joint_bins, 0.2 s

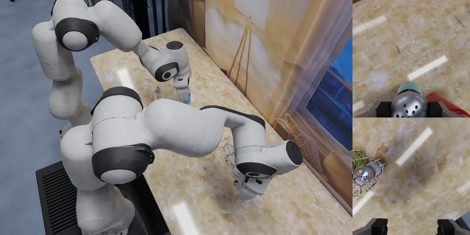R joints -17 9 -3 -123 12 113 68, 471 -358 215, -24 27 -93, -76 -66 0, 52. L joints -20 9 11 -140 -17 159 81, 513 140 159, 17 -11 -98, -51 -86 1, 37. Camera 117 -565 1082, 25 52 -82, 90 -44 -1

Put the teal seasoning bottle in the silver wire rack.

126 120 125 118 125 131 123 170 120 131 125 133 134 128 112 86
